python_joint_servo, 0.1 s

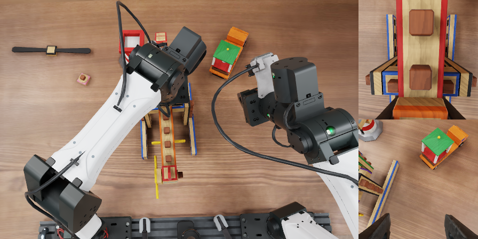R joints 20 65 70 -55 0 0, 289 -150 265, 60 21 -77, 32 -95 0, 49. L joints -38 103 102 -79 -10 -39, 312 46 211, 25 3 -97, 5 -100 -1, 31. Camera 27 25 885, 31 -2 -95, -3 -100 1
right.servo_j([0.349, 1.142, 1.229, -0.962, 0.002, 0.001])
right.gripper.move(0.049)
left.servo_j([-0.663, 1.798, 1.786, -1.371, -0.172, -0.685])
left.gripper.move(0.031)

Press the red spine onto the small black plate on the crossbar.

left.gripper.move(0.000)
